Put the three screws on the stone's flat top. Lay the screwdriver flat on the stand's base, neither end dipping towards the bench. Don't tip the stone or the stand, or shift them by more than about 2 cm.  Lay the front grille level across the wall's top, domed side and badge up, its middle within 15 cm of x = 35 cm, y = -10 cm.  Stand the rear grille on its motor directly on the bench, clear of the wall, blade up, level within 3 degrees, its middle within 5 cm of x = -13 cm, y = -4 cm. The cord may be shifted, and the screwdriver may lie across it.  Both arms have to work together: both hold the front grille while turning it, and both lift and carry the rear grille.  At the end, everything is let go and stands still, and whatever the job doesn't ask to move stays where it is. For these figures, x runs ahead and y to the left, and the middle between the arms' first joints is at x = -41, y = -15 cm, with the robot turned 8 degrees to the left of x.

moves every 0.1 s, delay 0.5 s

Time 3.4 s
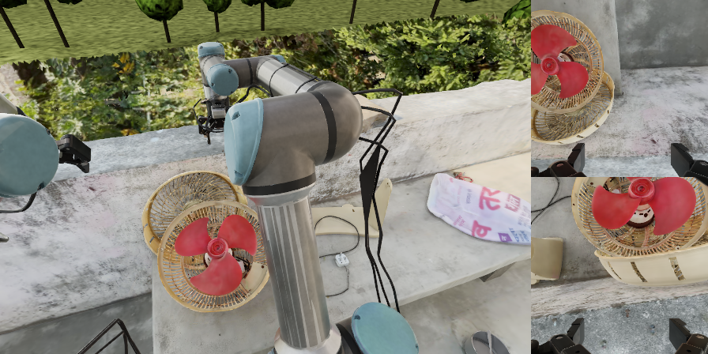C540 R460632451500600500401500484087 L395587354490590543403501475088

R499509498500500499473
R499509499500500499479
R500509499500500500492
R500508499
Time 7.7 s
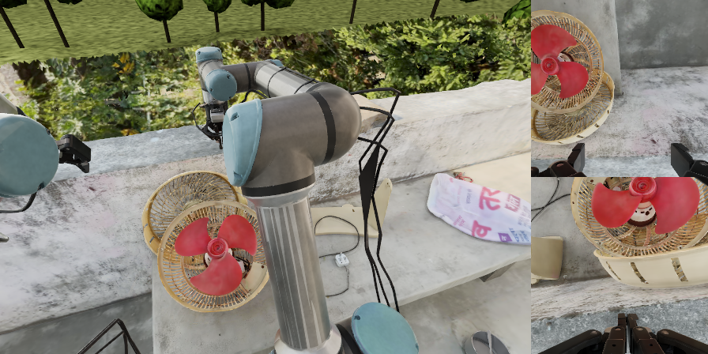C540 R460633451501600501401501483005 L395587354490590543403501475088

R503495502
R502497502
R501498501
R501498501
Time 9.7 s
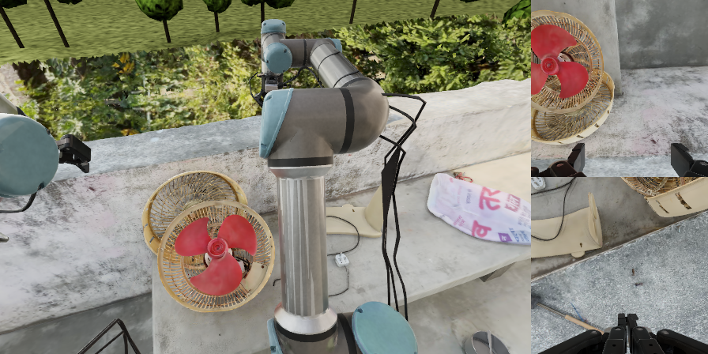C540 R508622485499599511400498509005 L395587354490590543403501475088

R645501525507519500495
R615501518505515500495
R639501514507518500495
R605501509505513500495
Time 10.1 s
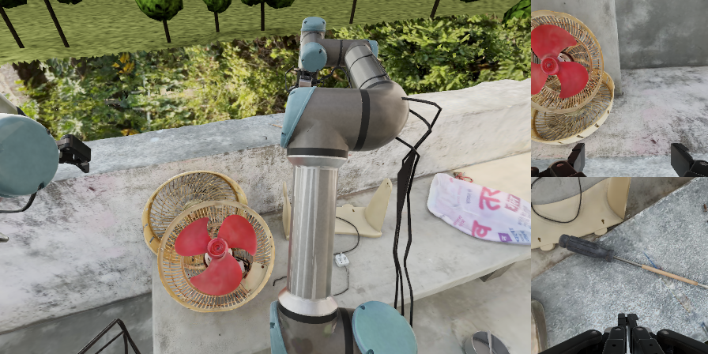C540 R539621498500599517403496525005 L395587354490590543403501475088

R611501505505514500495
R593502501504512499495
R569502500503509499495
R545502500502506500495
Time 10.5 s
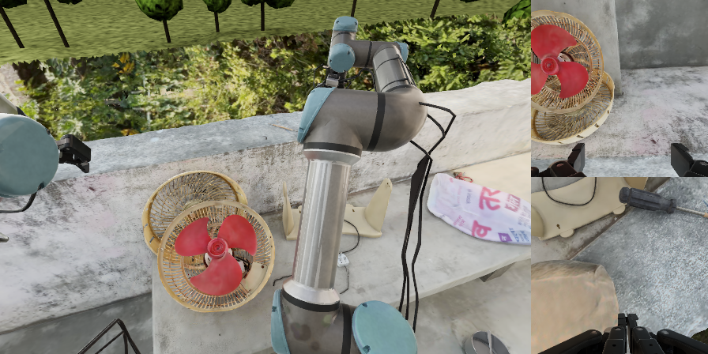C540 R568621505502598522407494537005 L395587354490590543403501475088

R524502500501503500495
R512503500
R505503500
R503503501
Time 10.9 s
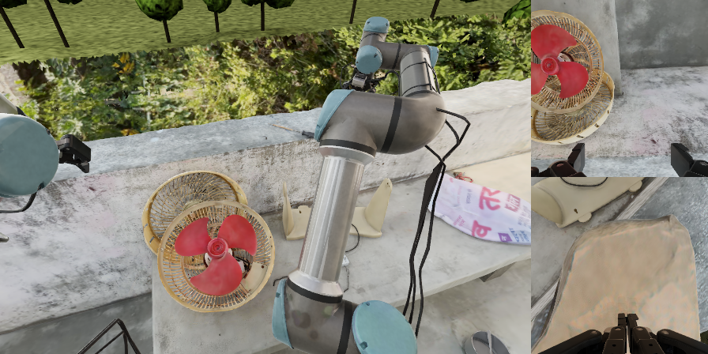C540 R594621508505597526412492547005 L395587354490590543403501475088

R501503501
R501503501
R500503501
R500502501
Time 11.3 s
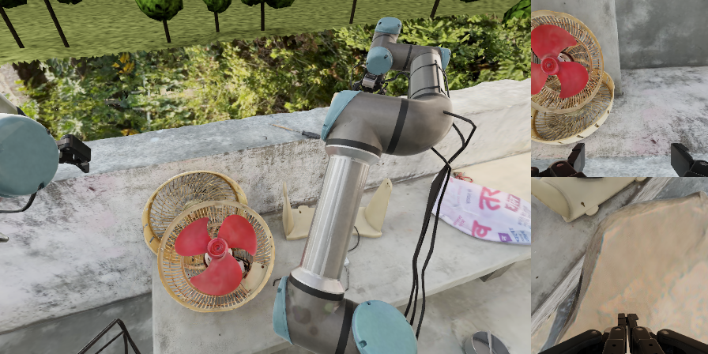C540 R602620508506596527414492551005 L395587354490590543403501475088

R500503500
R500503500
R500503500
R500503500
R500503500
R500502500
R500502500
R500502500
R500502500
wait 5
R500503501
R500506501
R500508500
R500509500
R500508500
R500507500
R500505500
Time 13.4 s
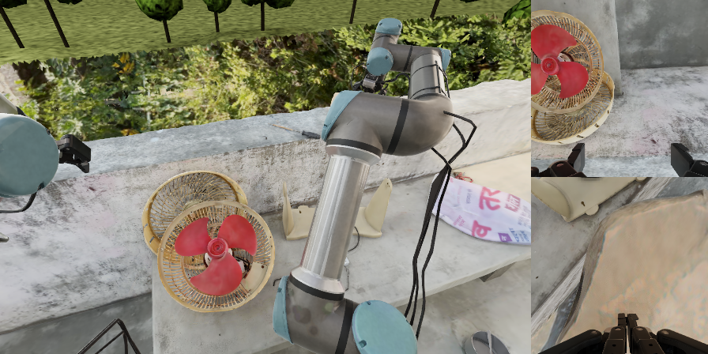C540 R602621508506596527414492551005 L395587354490590543403501475088

R500504500
R500504500
R500503500
R500503500
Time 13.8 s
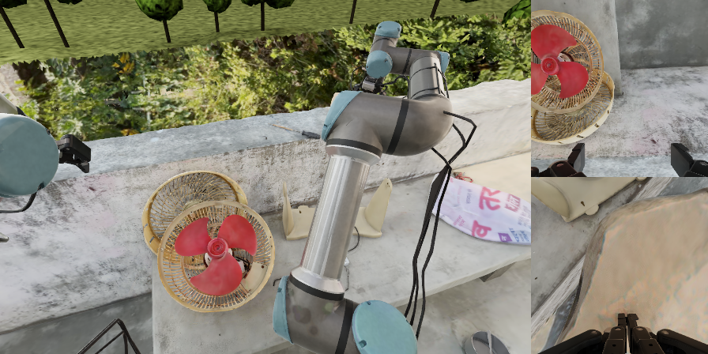C540 R602624508506596526414492551005 L395587354490590543403501475088

R500503500
R500503500
R500502500
R500500500
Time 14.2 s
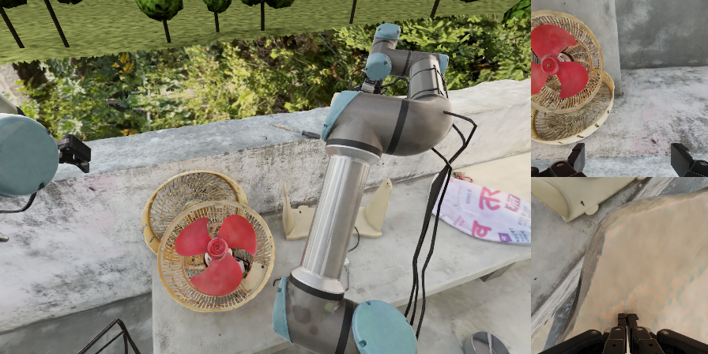C540 R602625508506596526414492551005 L395587354490590543403501475088

hold
R500499499
hold
R499498498
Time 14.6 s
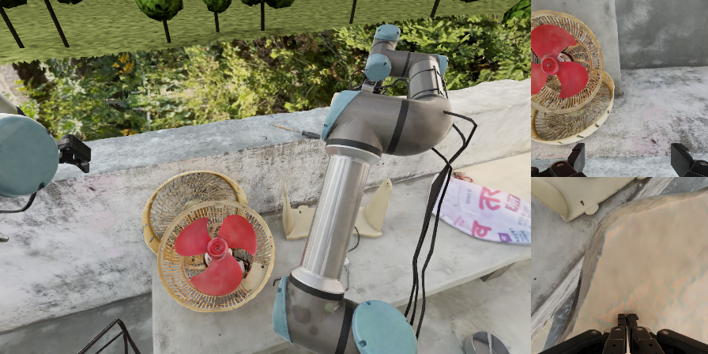C540 R602626508506596527414492551005 L395587354490590543403501475088

R499498498
R499497498500500500516
R499496498500500500516
R500495498500500500516
R500494499500500500516
R500489499500500500509
R500485499
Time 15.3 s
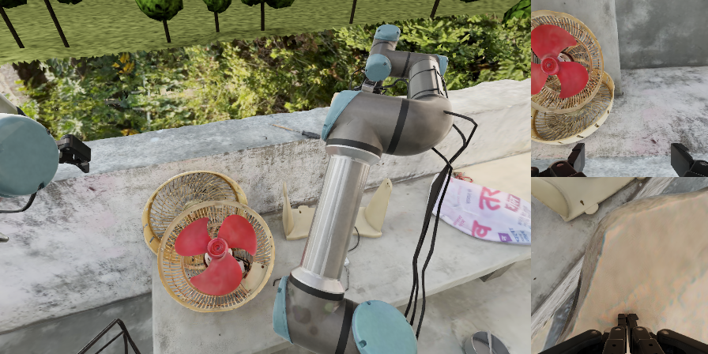C540 R602626508506596527414491551005 L395587354490590543403501475088

R495477498500492500500
R491472496500484500500
R483470494500478500500
R477468491501474500500
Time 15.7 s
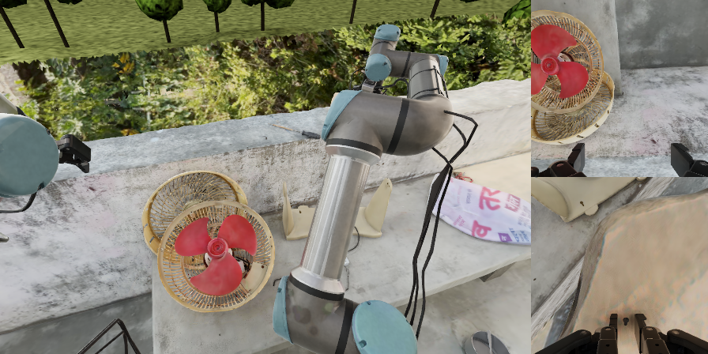C540 R602625508506596526414491551021 L395587354490590543403501475088

R480474493501479500500
R485481494501485499500
R491488496500491499500
R495493498500495500500
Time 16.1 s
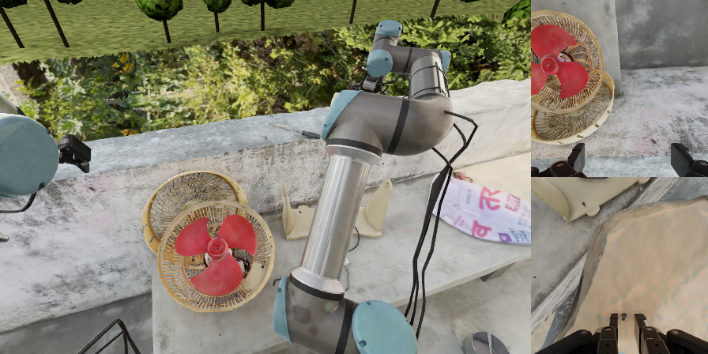C540 R601622507504596526412491546020 L395587354490590543403501475088

R497495499
R498495500
R499496500
R499497500
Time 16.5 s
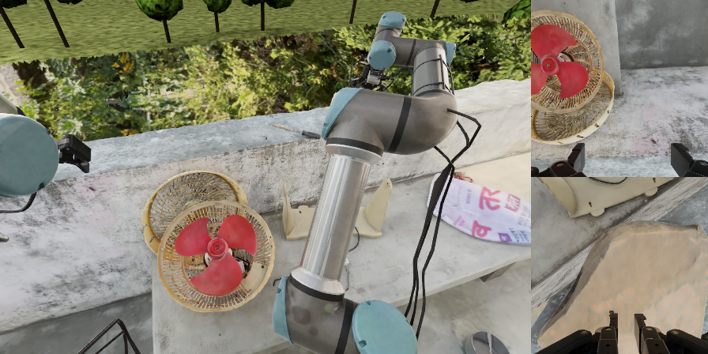C540 R597616505500596527405491529020 L395587354490590543403501475088

R499497500
R500498500
R500498500
R500498500
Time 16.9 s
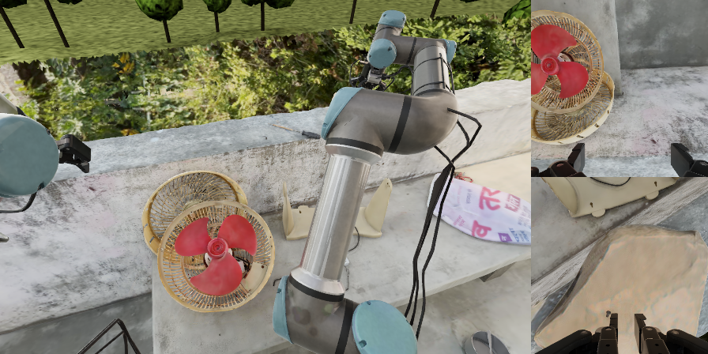C540 R596615505499596527404491526020 L395587354490590543403501475088

R500498500
R500498500
R500498500
R500498500
R500498500
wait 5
R485502499499499500500
R444508497497495500500
R386516490493489500500
R392515491494489500500
R344523476491484499500
R378518479493487499500
R336525458490482499500
R372520464492486499500
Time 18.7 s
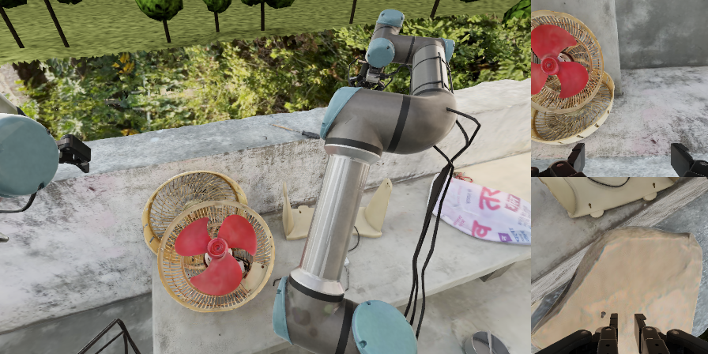C540 R592615505498597526404491525020 L395587354490590543403501475088

R404515470494489499500
R374521449492485498500
R403516458493489498500
R365524430491483497500
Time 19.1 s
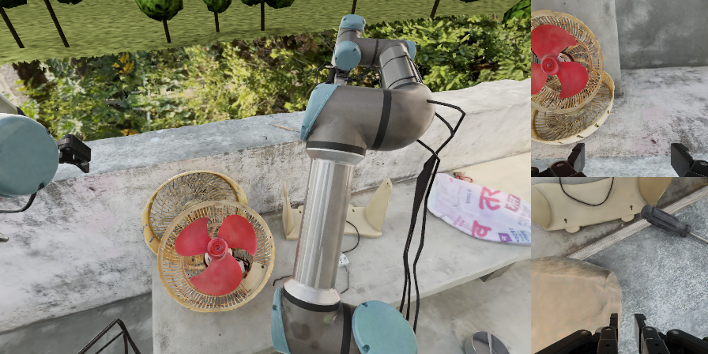C540 R560620500496598520401493514020 L395587354490590543403501475088

R394519442493487497500
R378523422491484496500
R410517439494488497500
R408518431493487496500
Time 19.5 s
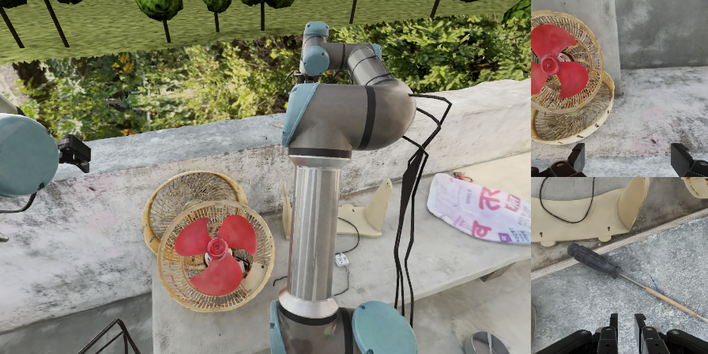C540 R531624490495599513400495503020 L395587354490590543403501475088

R425516439495489497500
R446512454496491497500
R465508469497494498500
R481504483499497499500
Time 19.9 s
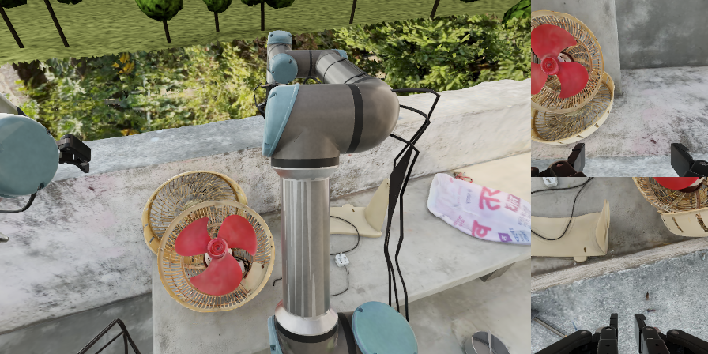C540 R504629474497600506400497492020 L395587354490590543403501475088

R491502491
R496501495
R498501497
R499501498
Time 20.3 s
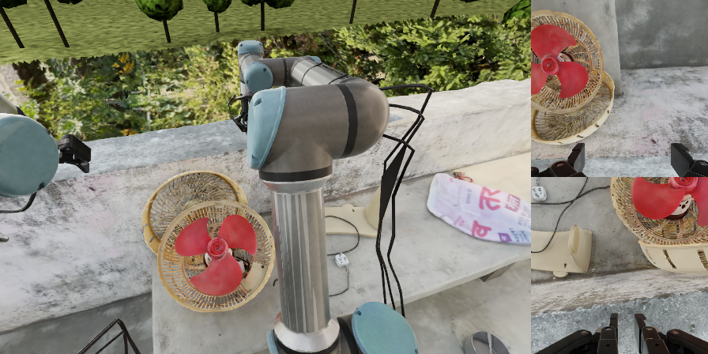C540 R486633460499600501402499482020 L395587354490590543403501475088

R499501499
hold
hold
R498503500
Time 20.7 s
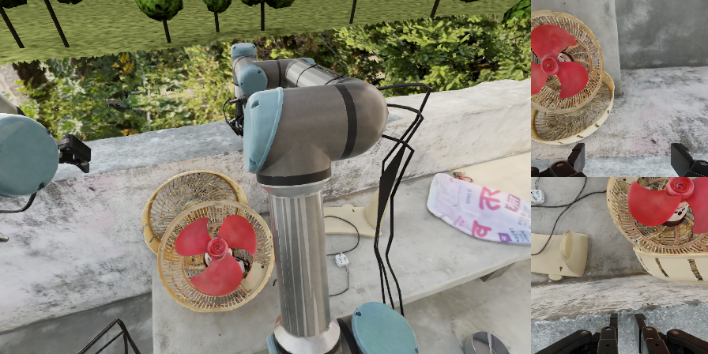C540 R483634456500600500402500480020 L395587354490590543403501475088

R496505500500500499500
R495507501
R496508501
R497509501
R498509501
R499509500
R499510500
R499510499
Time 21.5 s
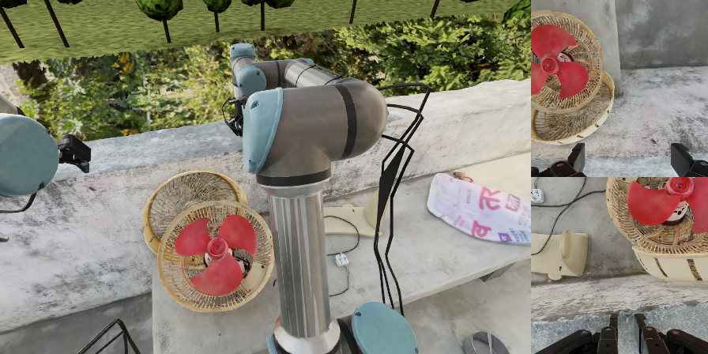C540 R482634456500600501402500481020 L395587354490590543403501475088

R499508499
R500507499
R500507500
R500507500
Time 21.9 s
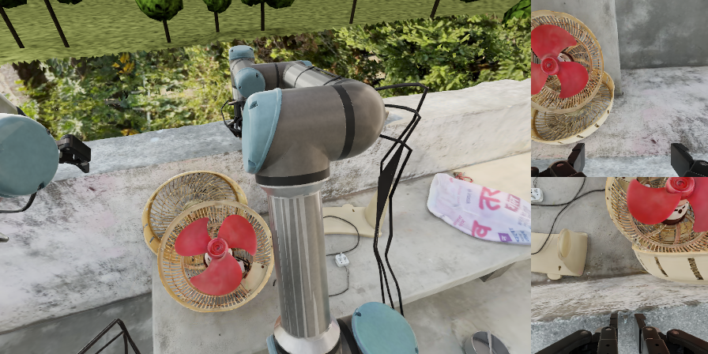C540 R481636457501600501402501481020 L395587354490590543403501475088

R500507500
R500506500
R500506500
R500506500
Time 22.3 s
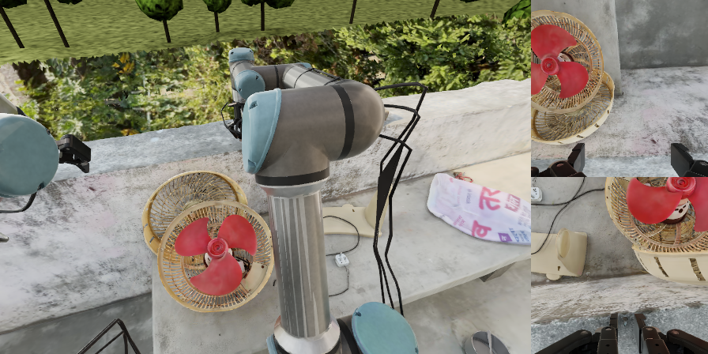C540 R481637457501600501402501481020 L395587354490590543403501475088

R500505499
R500506499
R500506499
R500505500
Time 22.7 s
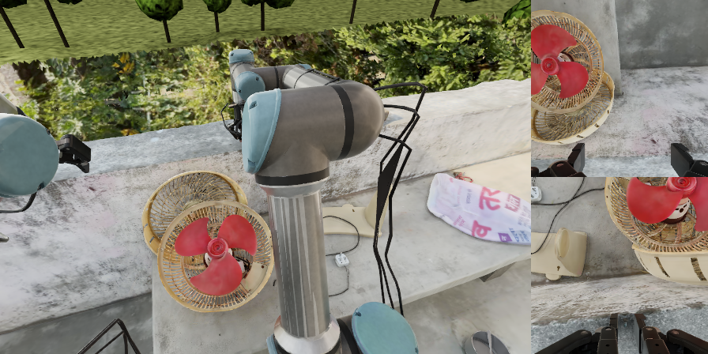C540 R481638457501600501402501481020 L395587354490590543403501475088

R500506500
R500506500
R500506499
R500500500
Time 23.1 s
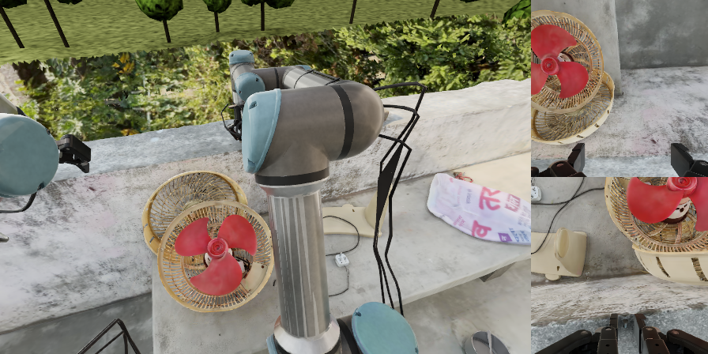C540 R481639457501600501402501481020 L395587354490590543403501475088

hold
R500499500
hold
hold
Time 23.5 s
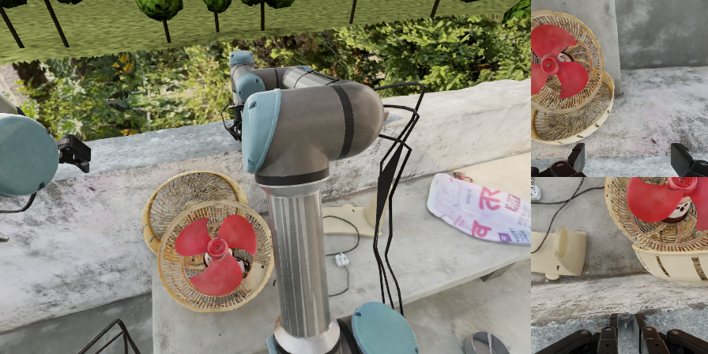C540 R481639457500600501402501481020 L395587354490590543403501475088

R500500500501500500480
R500501500501500500480
R500501500501500500480
hold
R500500499500500500490
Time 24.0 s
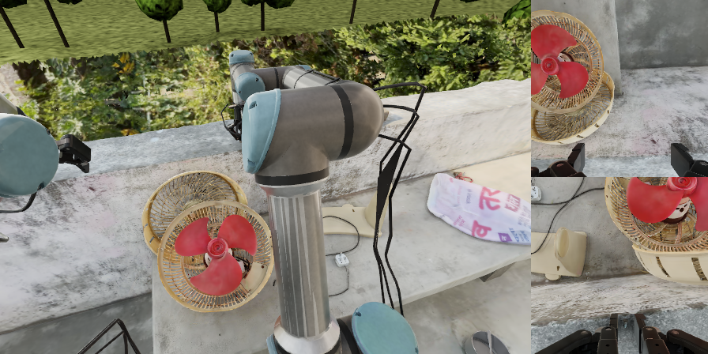C540 R481638457501600501402501481020 L395587354490590543403501475088

hold
hold
hold
hold
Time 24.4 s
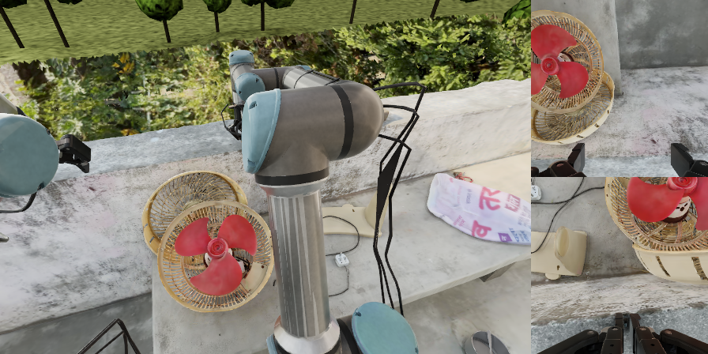C540 R481639457501600501402501481004 L395587354490590543403501475088

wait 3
R500493501
R500486501
R504473503
R509462505
R519456510
R528453514
R524464512
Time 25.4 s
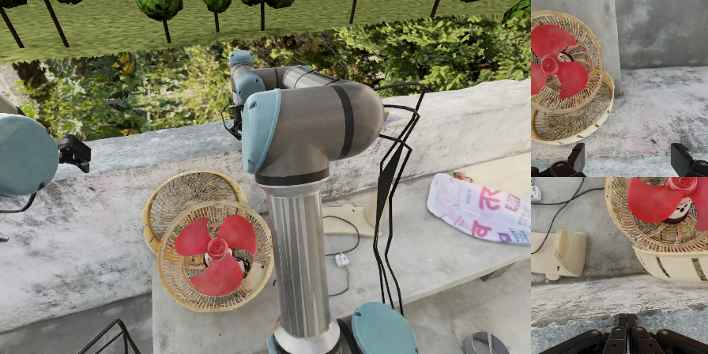C540 R481638457501600501402501481004 L395587354490590543403501475088

R518475509
R511485505
R506492503
R503496501
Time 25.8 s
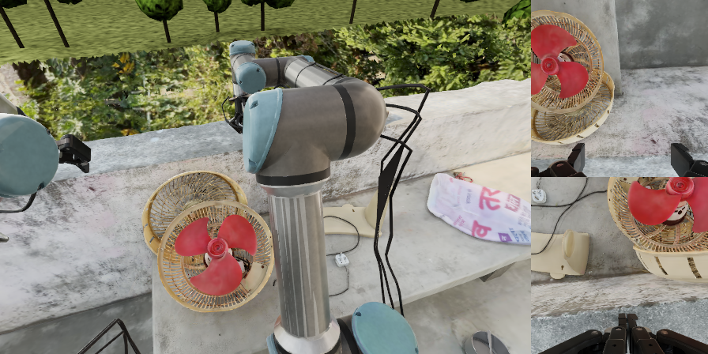C540 R483631458501600501402501480004 L395587354490590543403501475088

hold
hold
hold
R499502500
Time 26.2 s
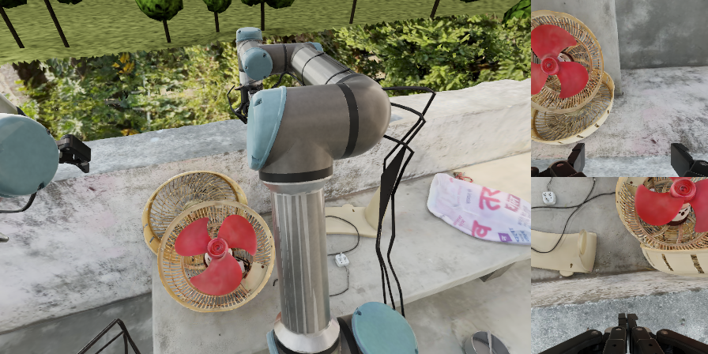C540 R488624460501600501402501480004 L395587354490590543403501475088

R499502500
R499502500
R499502500
hold
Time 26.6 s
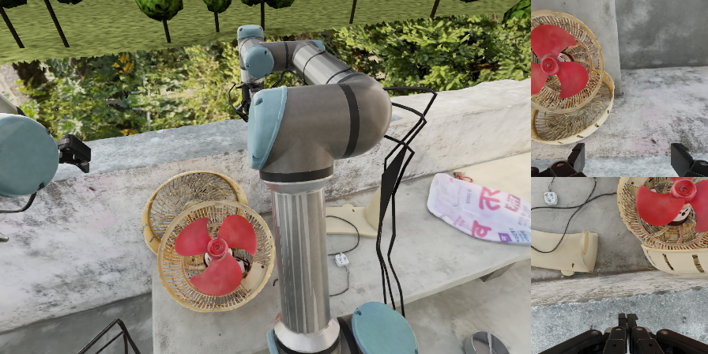C540 R488623461501600501402501480004 L395587354490590543403501475088

hold
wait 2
R511500510501502500496
R542500536504508501496
R591499571508516502496
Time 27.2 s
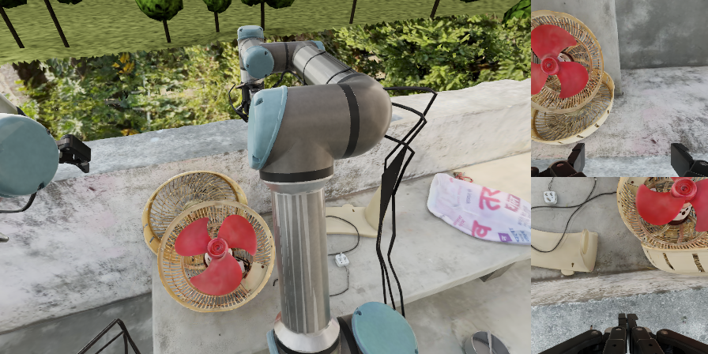C540 R488623461501600501402501481004 L395587354490590543403501475088

R587499567507515502496
R635498589511522503496
R609499568508517502496
R656498581511523502496
R625499560509518501496
R596499544507513500496
R633499547509518500496
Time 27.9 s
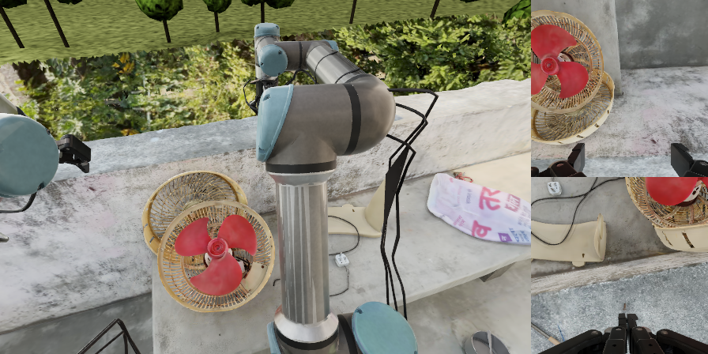C540 R503623473499600506401500490004 L395587354490590543403501475088

R604500535507514500496
R648500540510519500496
R618500529508515500496
R634500525508517499496
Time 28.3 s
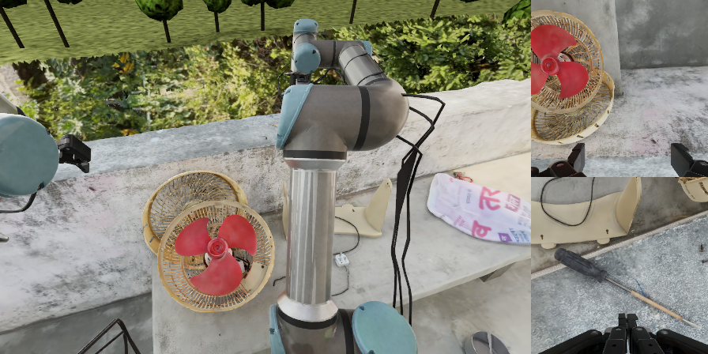C540 R533622492499599514400498506004 L395587354490590543403501475088

R600500516506512499496
R588501512505511499496
R560501507504507499496
R538501504502505499496
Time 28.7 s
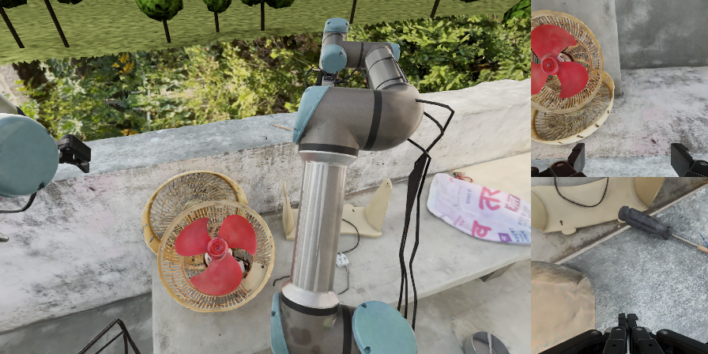C540 R560622503501598520402497519004 L395587354490590543403501475088

R522501502
R512501501
R507501501
R504501501
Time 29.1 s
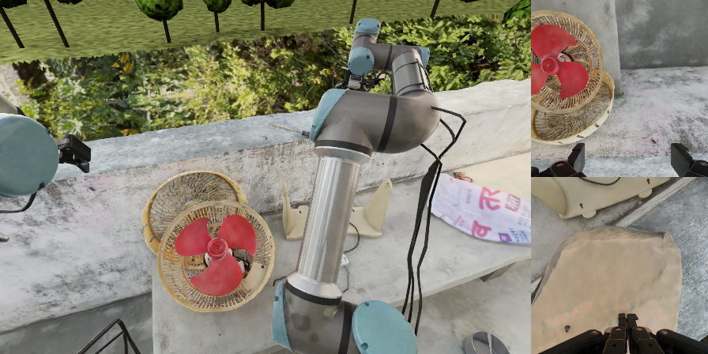C540 R586622508504597526405496530004 L395587354490590543403501475088

R503501500
hold
hold
hold
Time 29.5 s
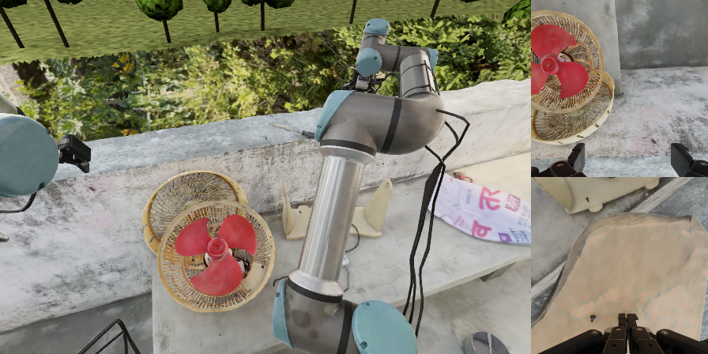C540 R592622509505596527406496533004 L395587354490590543403501475088

hold
R500506500
R500512500
R499513500
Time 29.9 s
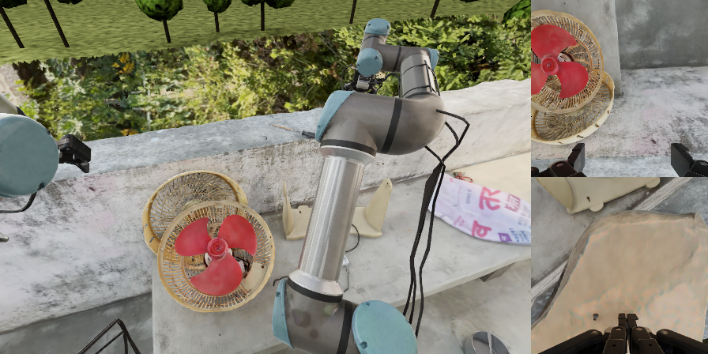C540 R593622510506596527406496533004 L395587354490590543403501475088

R500512500
R500508500500499500516
R499503500500499500516
R499499500500499500516
R499497500500500500516
R499492500500500501510
R500487500
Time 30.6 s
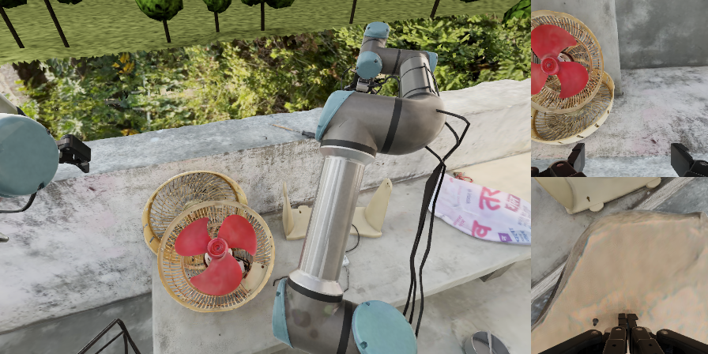C540 R593624510506596527406496533004 L395587354490590543403501475088

R495480499501492500500
R490476497501484500500
R482474494500477500500
R476470492501473500500
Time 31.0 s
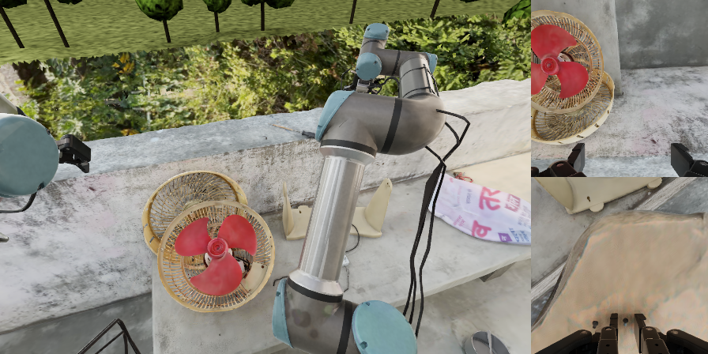C540 R593625509506596527406496533020 L395587354490590543403501475088

R480475493501479500500
R485482495501485500500
R491488497501492500500
R494492499500496500500
